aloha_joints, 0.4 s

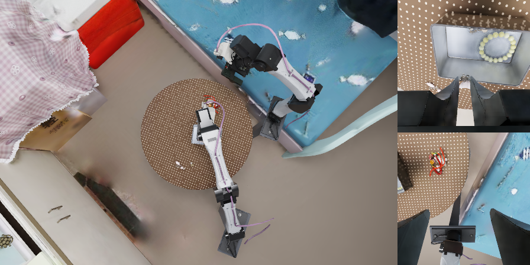R joints -11 85 110 -86 -6 -10, 279 -354 307, 48 2 -88, 1 -100 -1, 87. L joints -53 142 144 -80 -3 21, 313 -67 108, 17 -14 -97, -95 -30 -12, 16. Camera 272 69 1405, 5 -11 -99, -93 -36 -1
[-0.926, 2.473, 2.507, -1.388, -0.055, 0.362, 0.18, -0.194, 1.491, 1.921, -1.505, -0.106, -0.172, 1.00]

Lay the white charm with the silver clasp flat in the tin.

[-0.923, 2.468, 2.476, -1.371, -0.039, 0.371, 0.00, -0.194, 1.491, 1.921, -1.505, -0.106, -0.172, 1.00]
